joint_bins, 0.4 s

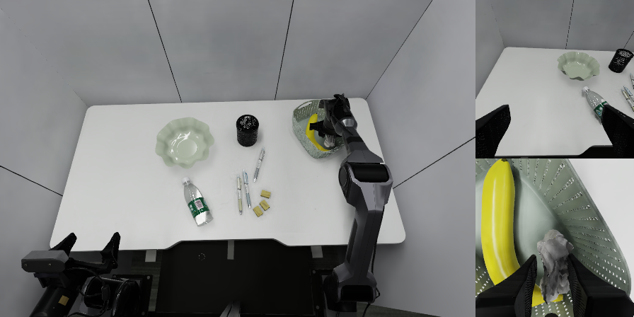R joints -1 136 -111 -16 61 15, 505 -367 64, 16 -21 -96, -18 -97 19, 31. L joints -7 0 -31 7 62 -10, 114 309 281, 88 -5 -47, -2 -100 7, 100. Camera 17 -36 899, 43 1 -90, -2 -100 -2

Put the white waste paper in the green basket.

127 139 123 128 126 128 65 128 128 128 128 128 128 255
